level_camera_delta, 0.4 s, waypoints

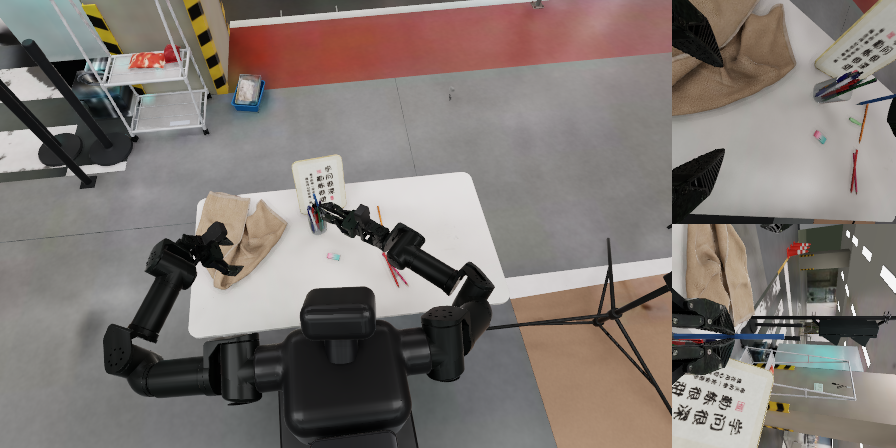R -83 1218 732, -82 14 56, 57 -2 82, 6. L -364 1269 566, 50 82 28, 47 0 -88, 95. Camera 1437, -2 88 48, 100 2 0

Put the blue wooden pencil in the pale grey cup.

R492517520503505513494 L501500500500500500500
